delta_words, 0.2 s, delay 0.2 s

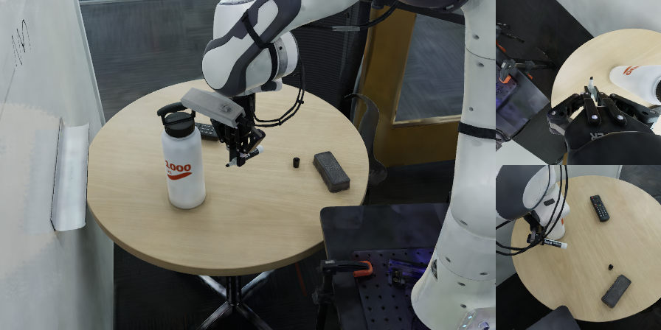R -31 808 926, -2 99 -14, -77 8 63, 17. Camera 1010, -1 67 75, 100 1 0

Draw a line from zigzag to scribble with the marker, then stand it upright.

R left 24 up 112 near 112 tipnear 14 cw 14 close 17
